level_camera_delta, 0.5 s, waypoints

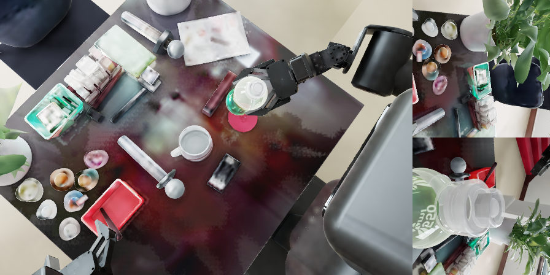R 85 654 218, -86 44 -28, -39 -20 90, 68. L -266 624 -82, -47 57 67, 80 -3 59, 107. Camera 870, 0 98 19, 100 0 0

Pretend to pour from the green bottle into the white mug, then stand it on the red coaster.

R515555505479503493459
